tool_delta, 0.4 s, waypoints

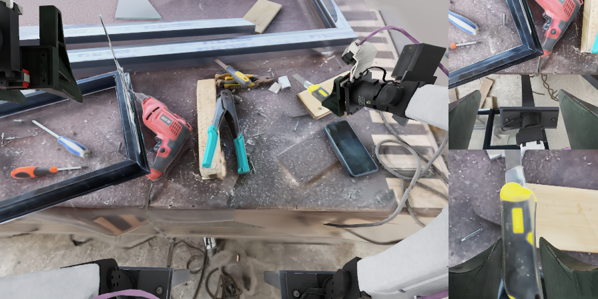R 287 482 403, -44 55 71, 83 -6 55, 39. L -270 254 228, 2 89 46, 100 -2 0, 87. Camera 570, -1 89 46, 100 1 0

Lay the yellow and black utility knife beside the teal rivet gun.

R487338459455494533496 L500500500
